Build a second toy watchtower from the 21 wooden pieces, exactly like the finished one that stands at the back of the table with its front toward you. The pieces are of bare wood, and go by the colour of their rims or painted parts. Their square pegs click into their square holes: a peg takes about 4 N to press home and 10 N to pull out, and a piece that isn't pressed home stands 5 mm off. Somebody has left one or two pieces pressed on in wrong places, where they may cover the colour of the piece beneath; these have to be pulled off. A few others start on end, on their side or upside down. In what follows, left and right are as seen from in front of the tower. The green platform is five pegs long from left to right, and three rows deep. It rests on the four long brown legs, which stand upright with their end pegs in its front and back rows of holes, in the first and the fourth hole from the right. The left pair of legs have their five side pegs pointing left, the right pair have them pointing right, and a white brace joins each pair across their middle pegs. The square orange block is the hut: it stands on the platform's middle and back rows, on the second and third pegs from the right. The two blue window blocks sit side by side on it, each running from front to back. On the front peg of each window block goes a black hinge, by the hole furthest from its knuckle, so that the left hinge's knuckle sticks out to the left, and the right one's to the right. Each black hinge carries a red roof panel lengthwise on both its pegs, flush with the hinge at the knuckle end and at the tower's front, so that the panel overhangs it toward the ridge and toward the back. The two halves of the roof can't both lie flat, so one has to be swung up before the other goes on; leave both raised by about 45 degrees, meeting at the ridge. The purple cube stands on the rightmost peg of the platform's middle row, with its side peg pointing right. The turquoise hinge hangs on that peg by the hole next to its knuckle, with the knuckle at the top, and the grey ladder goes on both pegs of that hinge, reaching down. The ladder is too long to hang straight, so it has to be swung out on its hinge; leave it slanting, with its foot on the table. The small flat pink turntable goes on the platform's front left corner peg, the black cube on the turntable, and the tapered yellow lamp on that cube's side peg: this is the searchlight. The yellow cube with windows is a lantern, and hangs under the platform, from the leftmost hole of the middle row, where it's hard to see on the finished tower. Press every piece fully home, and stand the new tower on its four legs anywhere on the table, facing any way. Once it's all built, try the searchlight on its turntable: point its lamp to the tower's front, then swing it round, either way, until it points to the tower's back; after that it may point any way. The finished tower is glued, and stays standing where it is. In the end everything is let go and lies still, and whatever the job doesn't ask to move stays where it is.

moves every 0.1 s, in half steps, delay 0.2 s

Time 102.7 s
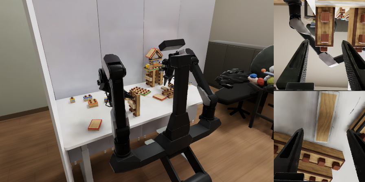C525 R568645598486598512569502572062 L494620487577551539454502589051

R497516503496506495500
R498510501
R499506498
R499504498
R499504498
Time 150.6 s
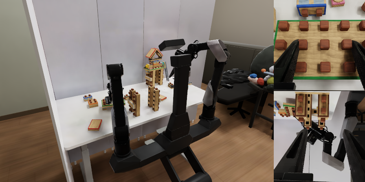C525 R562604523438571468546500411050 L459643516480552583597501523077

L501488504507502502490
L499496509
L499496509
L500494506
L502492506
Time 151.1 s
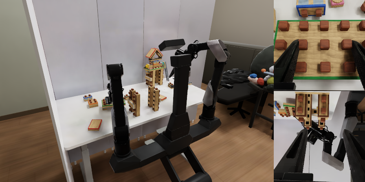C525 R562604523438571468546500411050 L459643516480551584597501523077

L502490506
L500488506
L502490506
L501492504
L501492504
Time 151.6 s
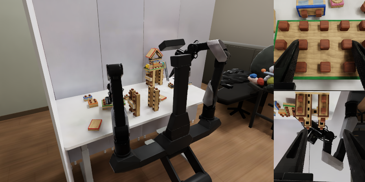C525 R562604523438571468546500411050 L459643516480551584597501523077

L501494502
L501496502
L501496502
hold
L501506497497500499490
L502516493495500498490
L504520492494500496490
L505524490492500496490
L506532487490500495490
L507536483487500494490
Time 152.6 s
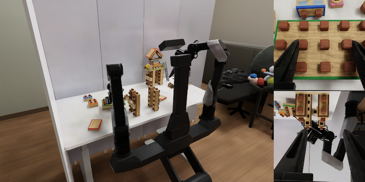C525 R562604523438571468546500411050 L460643516480550584597500522077

L506538481487498494490
L506536481487498494490
L507540478485498493490
L507546477482498491490
L507550472480498492490
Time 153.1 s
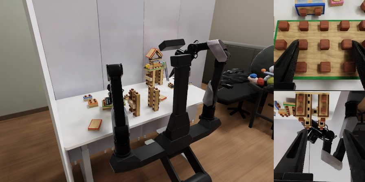C525 R562604523438571468546500411050 L460644516481551584597500522077

L509554470478498491490
L509554471478498491490
L509554471480498490490
L509552470480498490490
L509552470478498491490
L509554471478498491490
L509554471478498491490
L509552470478498491490
L509552470478498491490
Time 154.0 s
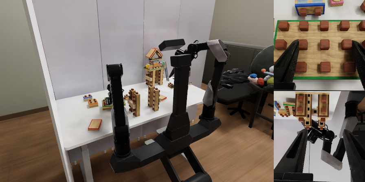C525 R562604523438571468546500411050 L460644516481550584597500522077

L509552470480498490490
L509552470480498490490
L509520471480498490490
L511488471478500491490
L510458473483500493490
L502430489495498498490
L497404503504496501490
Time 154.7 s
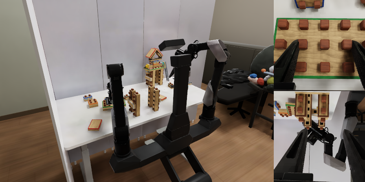C525 R562604523438571468546500411050 L461644512483560578597498522077

L492386509510496503490
L494384502512494504490
L497382497513490506490
L518386490513486506490
L536390488515486506490
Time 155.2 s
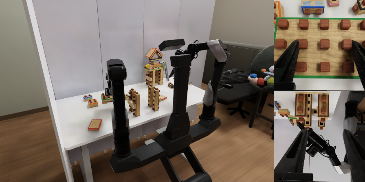C525 R562604523438571468546500411050 L461625509481562576597498526077

L557414489513490506490
L566436490510492505490
L570454493508496504490
L572462494508498504490
L576468495509498501490
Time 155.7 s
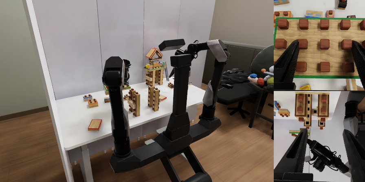C525 R562604523438571468546500411050 L470608506468557576592501538077

L581474496507498502490
L583480495505498502490
L585484496503500503490
L579486496503500503490
L569494498505500502490
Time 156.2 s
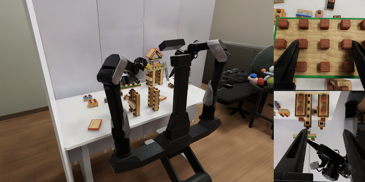C525 R562604523438571468546500411050 L487602503463553577590500543077

L556502498505500502490
L544504498
L532500500503498501490
L522504501
L513508502
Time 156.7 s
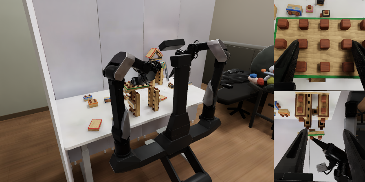C525 R562604523438571468546500411050 L500604502462552577590501544077

L508510499
L504510499
L506510500
L506510500
L506510500
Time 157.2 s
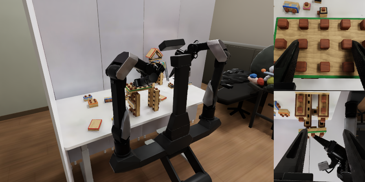C525 R562604523438571468546500411050 L503606502462551577590501544077

L503504501
hold
hold
hold
hold
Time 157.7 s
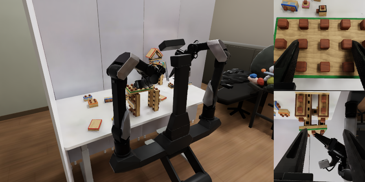C525 R562604523438571468546500411050 L504608502462551577590501544077

hold
hold
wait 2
L503502501492498494490
L506506504482496489490
L504500505487496492490
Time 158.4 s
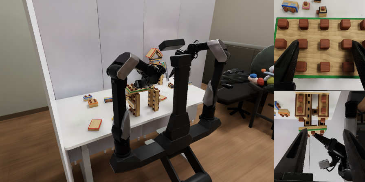C525 R562604523438571468546500411050 L504608502461551577589501545077

L498496507
L497498503
L497496503
L499496503
hold
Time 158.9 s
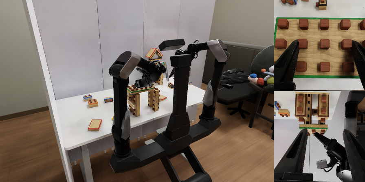C525 R562604523438571468546500411050 L505609502462558572589501546077

hold
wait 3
L499500498
L499498498
L500504500
L500508500
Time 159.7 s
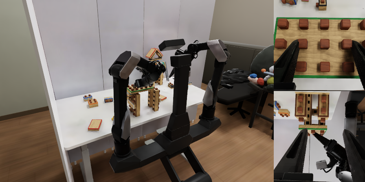C525 R562604523438571468546500411050 L505609502462558572589500546077

L500512500
L497514499
L497510499
L497510497
L499508496
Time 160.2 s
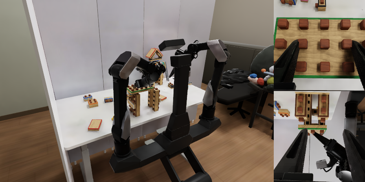C525 R562604523438571468546500411050 L505609503463557573589499546077

L499508496
L499508496
L499508498
L499508498
L499508498
L499506498
L499506498
L499506498
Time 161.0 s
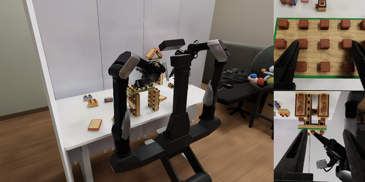C525 R562604523438571468546500411050 L505609503462557573589499546077

L502502495499502503490
L503498490
L500498494
L497498499
L499498504
L503498509
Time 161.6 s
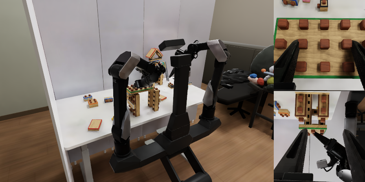C525 R562604523438571468546500411050 L504609502461557573589501546077

L505498509
L508492506
L508488499
L507486496506500498490
L502492499
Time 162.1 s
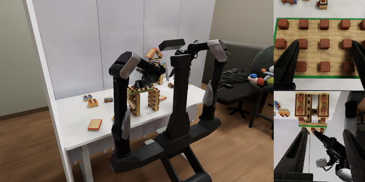C525 R562604523438571468546500411050 L505611502462558572589502546077

L497498503
L497498503
hold
L500494500
L500494500
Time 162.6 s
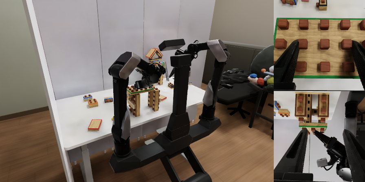C525 R562604523438571468546500411050 L505611502462557573589501546077

L500496500
L501496502
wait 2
L501508497497500499490
L501518496494500502490
L502524495492502501490
L502528493492502501490
L503536490490502501490
L502544489485504501490
L504548486482504502490
L503546484482504502490
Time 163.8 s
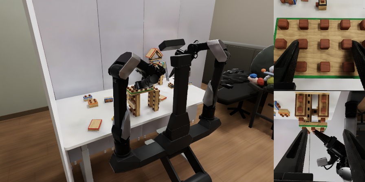C525 R562604523438571468546500411050 L505612502463557573589500545077

L503546484482504502490
L503544484482504502490
L501530489488502502490
L501516496494500502490
L499504498498500501490
L498492501503500501490
L498492501
L500492500
L500494500
L500496500
L500496500
L500496500
L500496500
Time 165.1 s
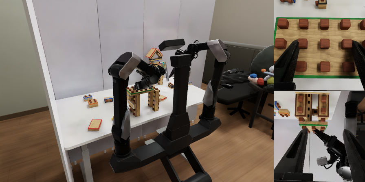C525 R562604523438571468546500411050 L505612502463557573589500545077

hold
L499496503
L499496503
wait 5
L515478507
L528458514
L538462519
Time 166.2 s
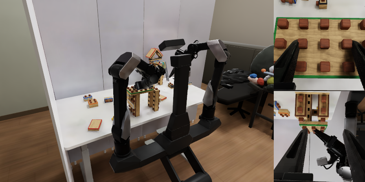C525 R562604523438571468546500411050 L505611502462557573589502545077

L540478518
L534492514
L525496511
L517502507
L515508506
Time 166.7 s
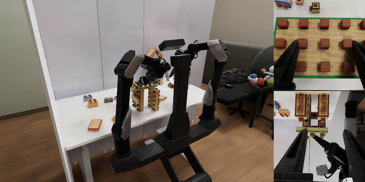C525 R562604523438571468546500411050 L512605506462557573589501546077

L514510504
L514510504
L514510504
L513508506
L510506503
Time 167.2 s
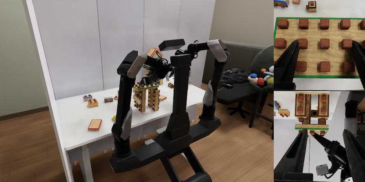C525 R562604523438571468546500411050 L515607507462557573589502545077

L504502501
hold
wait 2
L499500498
L496502499501500497490
L496508499
